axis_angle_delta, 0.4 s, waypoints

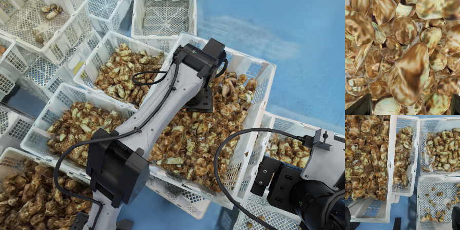R 272 -191 687, 47 0 -88, -1 -100 0, 98. L 420 36 503, 3 -1 -100, 28 -96 2, 73. Camera 160 3 1119, 34 11 -93, 33 -94 1

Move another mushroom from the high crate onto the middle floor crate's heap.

right position: 0.0 0.0 0.0; gripper: 9.8
left position: -0.1 0.1 -5.1; rotation: 0.21 0.98 0.00 3.3; gripper: 7.5
